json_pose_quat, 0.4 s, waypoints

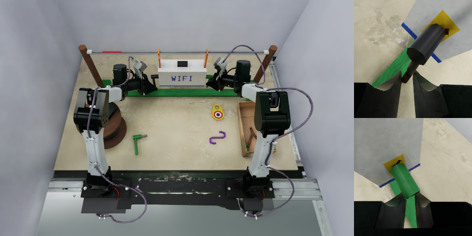R 507 -153 89, 48 81 -33, 86 -51 -1, 12. L 487 121 65, 43 -85 -31, -75 -52 40, 20. Camera -171 11 957, 48 -1 -88, 0 -100 1
{"right": {"position": [0.507, -0.153, 0.089], "rotation": [0.288, -0.710, -0.403, -0.500], "gripper": 0.012}, "left": {"position": [0.487, 0.121, 0.065], "rotation": [0.410, 0.763, -0.265, 0.423], "gripper": 0.020}}

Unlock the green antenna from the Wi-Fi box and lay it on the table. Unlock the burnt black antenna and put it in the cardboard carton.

{"right": {"rotation": [0.288, -0.710, -0.404, -0.500], "gripper": 0.000}, "left": {"position": [0.479, 0.119, 0.077], "rotation": [0.409, 0.760, -0.269, 0.427], "gripper": 0.000}}
